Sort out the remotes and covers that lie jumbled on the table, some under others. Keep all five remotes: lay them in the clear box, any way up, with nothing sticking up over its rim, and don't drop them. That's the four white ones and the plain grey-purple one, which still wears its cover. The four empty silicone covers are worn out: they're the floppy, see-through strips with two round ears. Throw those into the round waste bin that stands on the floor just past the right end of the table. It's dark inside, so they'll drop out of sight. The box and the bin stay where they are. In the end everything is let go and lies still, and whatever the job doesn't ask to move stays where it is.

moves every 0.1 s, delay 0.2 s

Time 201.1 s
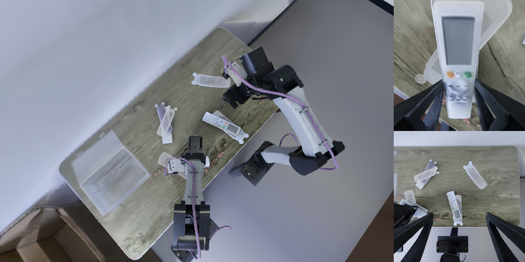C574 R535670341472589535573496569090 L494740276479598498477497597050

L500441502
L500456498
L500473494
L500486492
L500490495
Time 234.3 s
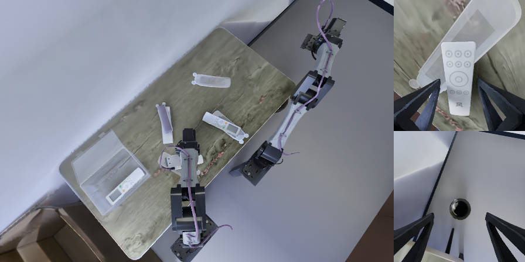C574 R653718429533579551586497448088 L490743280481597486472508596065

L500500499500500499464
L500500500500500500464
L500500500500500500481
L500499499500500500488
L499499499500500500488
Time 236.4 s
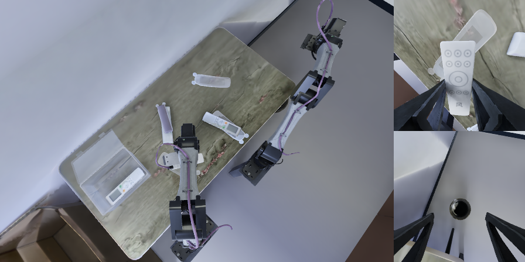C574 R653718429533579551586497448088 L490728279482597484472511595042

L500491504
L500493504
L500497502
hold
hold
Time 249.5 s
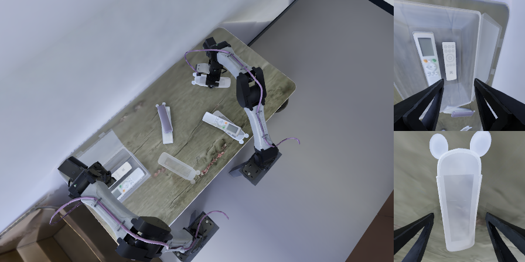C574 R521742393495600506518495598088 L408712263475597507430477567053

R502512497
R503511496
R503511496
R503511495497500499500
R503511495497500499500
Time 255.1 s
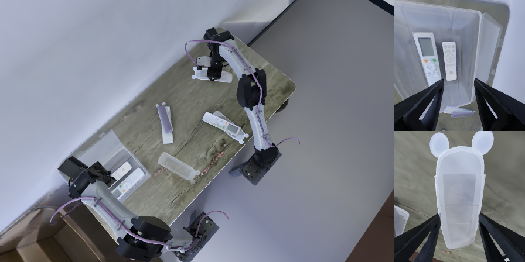C574 R522729393495600504518497598062 L408712263476597507430477567053

R501499499
R501499499
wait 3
R505499504501502501500
R517499518504510502500
R537499536508522503500
R564499558512536505500
R591497574516548507500
R614494582520557508500
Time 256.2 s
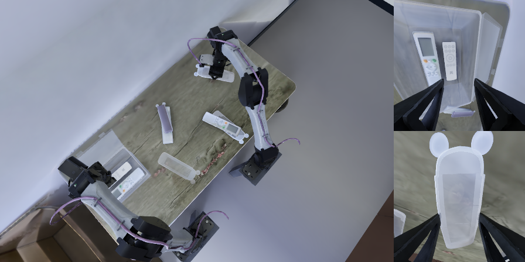C574 R528729398494600507530495595062 L408712263476597507430477567053

R632492580524563509500
R591494557519545507500
R599492550521547507500
R614488544524550508500
R641484538528558510500
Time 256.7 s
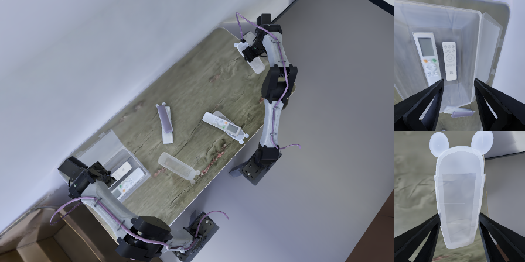C574 R576728423502596530585483550062 L408712263476597507430477567053

R613487527522544507500
R620484516523544507500
R611483508524541506500
R604482505525539505500
R595484500523534504500
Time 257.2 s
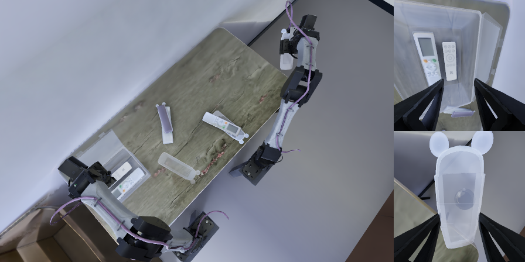C574 R624723429519587545598486485062 L408712263476597507430477567053

R573488499518526502500
R539494505513515500500
R513499511509506499500
R498502515506501499500
R497502513505499499500
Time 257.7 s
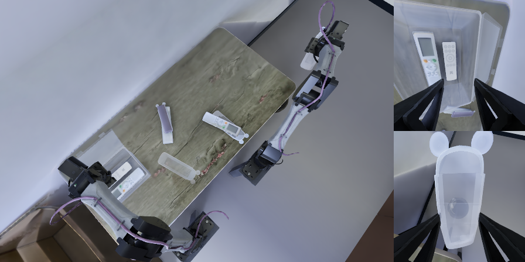C574 R655718425535579551585496448062 L408712263476597507430477567053

R500500512505499498500
R502500511504500498500
R501501509504500499500
R500502507
R500504505
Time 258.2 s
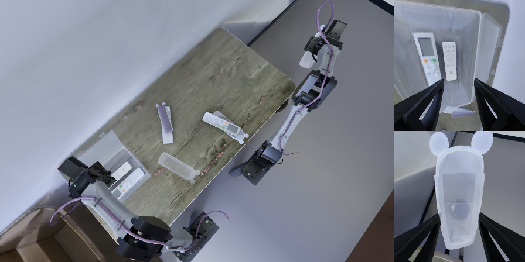C574 R654717427535577553585497447062 L408712263476597507430477567053

R500506502
R499507500
R499509499
R499509499
R499507499
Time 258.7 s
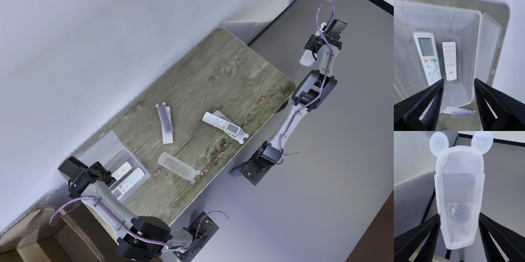C574 R654716429536575556585498447062 L408712263476597507430477567053

R499505499
hold
hold
hold
hold
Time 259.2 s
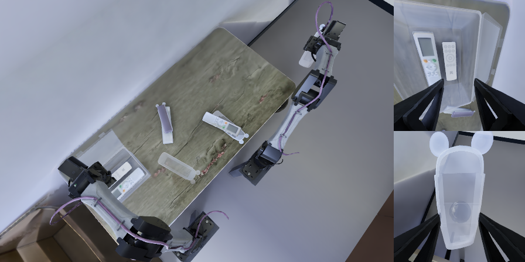C574 R654718429535576555585498447062 L408712263476597507430477567053

R500499499499500500526
R500499499499500500526
R500499499499500500515
hold
hold
R501498501
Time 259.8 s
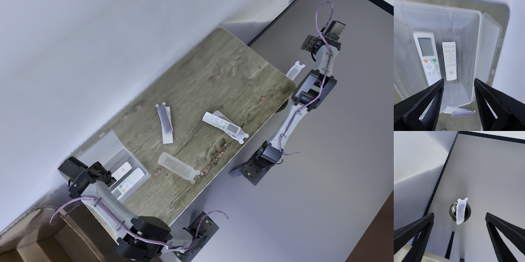C574 R654719428535576554585498447088 L408712263476597507430477567053

R501497501
R501498501
hold
hold
hold
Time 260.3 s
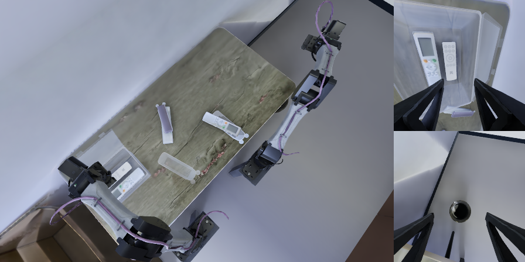C574 R654718429535576554585498447088 L408712263476597507430477567053

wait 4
L502500504500501500500
L507501516500505500500
L516502534499510500500
L528503555498515500500
L543502575498521500500
L558503585497525501500
L572504587496527501500
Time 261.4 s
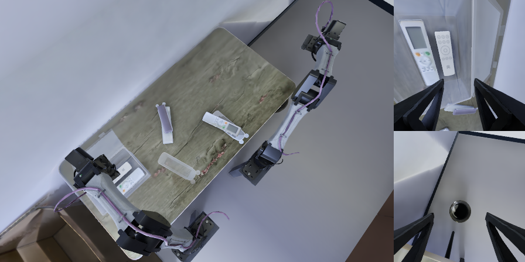C574 R654718429535577554585498447088 L413714273477597509437478574053

L587507585495528502500
L602509581494530502500
L616511572494530503500
L625512561494530503500
L630514546494530504500
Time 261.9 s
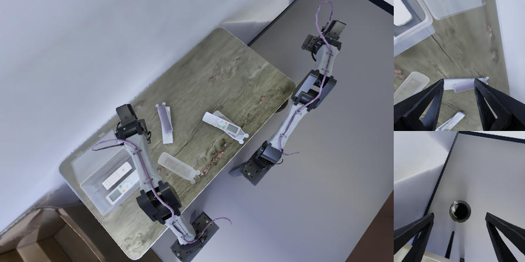C574 R654718429535577554585498447088 L447717312481597517474479594053

L630514532494528504500
L625515518495526505500
L616514505496524505500
L601513495496521505500
L583510490497517505500
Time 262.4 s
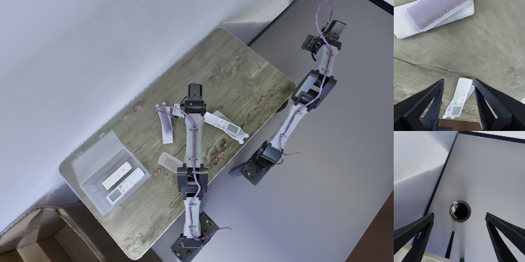C574 R654718429535577554585498447088 L503723332487597520520482596053

L561507490498512505500
L534505490498506505500
L511502494498502504500
L499501497499499504500
L495500498499498503500
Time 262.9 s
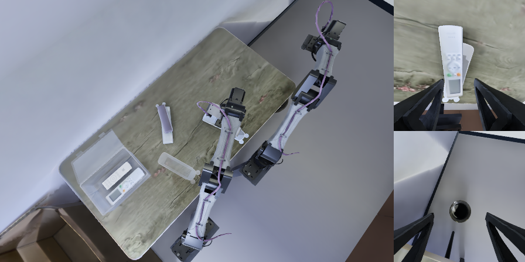C574 R654718429535577554585498447088 L535727329489597521542485589053

L496501498499498503500
L496501498499498503500
L496501499
L497501499
L498500499
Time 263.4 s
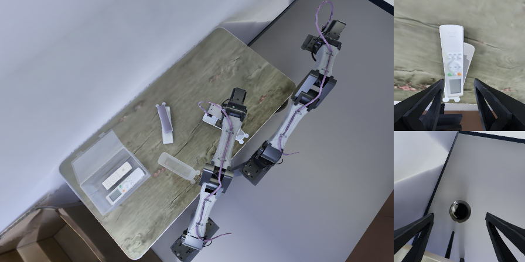C574 R654718429535577554585498447088 L534727329488597521542486590053

hold
hold
hold
hold
hold
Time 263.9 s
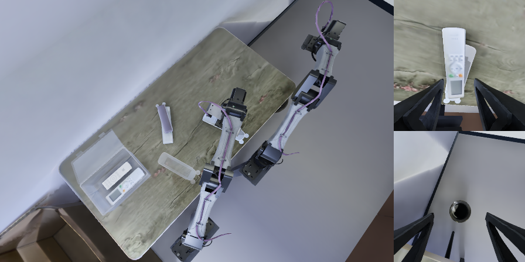C574 R654718429535577554585498447088 L533727329485597520541488590053

L501511500499501502523
L501522499497501506523
L500531499495500508512
L499532499494500509500
L500525496495500508500
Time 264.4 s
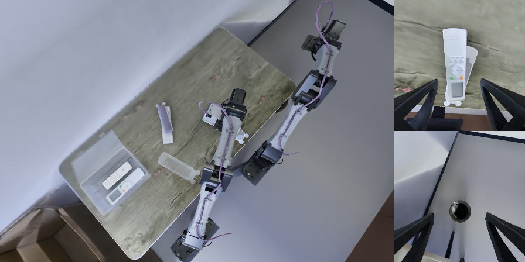C574 R654718429535577554585498447088 L533730329483597519541490591075

L499516494497500505500
L498510494498500503500
L499507497
L501500502
L502497504503500500500
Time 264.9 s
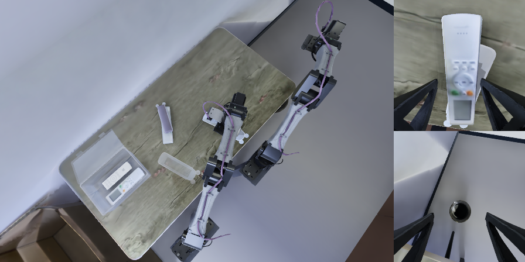C574 R654718429535577554585498447088 L532742328475596511542500591075

L502497503503500500500
L502496504503500499500
L502499503503500499500
L502499503503500499500
L502498503503500499500
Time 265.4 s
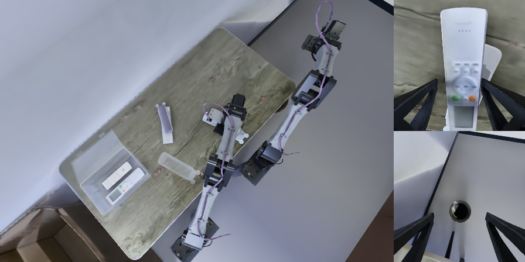C574 R654718429535577554585498447088 L532744327475596511542501591075

L502498503
L502497503
L502497502
L502497502
L502498502
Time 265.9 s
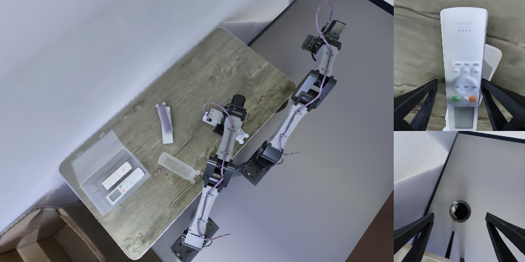C574 R654718429535577554585498447088 L532745327475596511541500591075

L501497502
L501498502
L501498502
L501498502
L501498502
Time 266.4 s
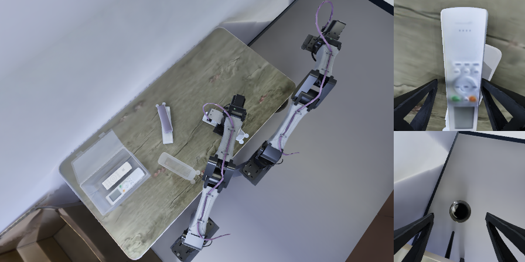C574 R654718429535577554585498447088 L532745327475596512541499591075

L501498501
L501498502
L501498502
L501498501
L501498502
L501498501
L501498501
L501498501
L501498501
L501498501
L501498501
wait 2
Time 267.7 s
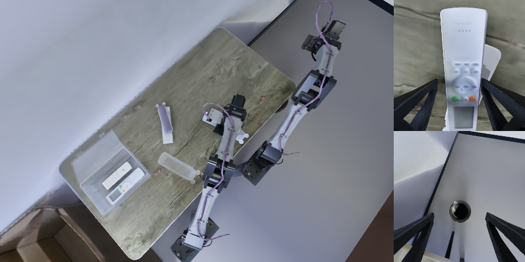C574 R654718429535577554585498447088 L532745328475596512541499591075

hold
hold
L499500495
L498500494497500501500
L498500494497500501500
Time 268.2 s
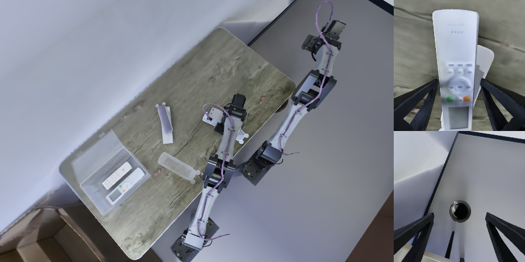C574 R654718429535577554585498447088 L533744330476596516541495591075

L498500495
L499499497
hold
L500500499500500500493
L500501499500500500493
